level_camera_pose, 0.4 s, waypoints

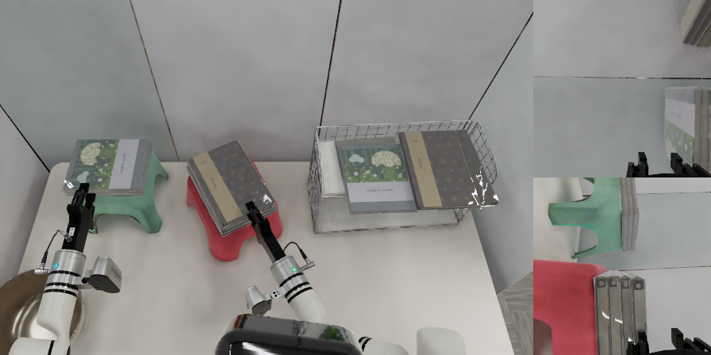R -29 858 463, -47 1 88, 0 -100 1, 35. L -376 786 466, -1 1 100, 0 100 -1, 34. Camera 1048, 0 84 54, 100 0 0
R493715366453501588500400501035 L406697366499501600500600499034

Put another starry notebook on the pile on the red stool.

R500697351453501588501400501035 L406697366499501600500600499035
